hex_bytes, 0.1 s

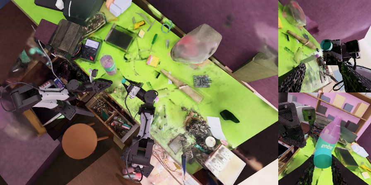R -79 996 243, -78 7 62, 56 -35 75, 29. L -171 1008 237, 99 -6 14, 1 -90 -44, 61. Camera 1506, 0 98 18, 100 0 0

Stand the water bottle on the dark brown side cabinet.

83D80D7F883275B7A9FFF82C7C47C386581C8C448B
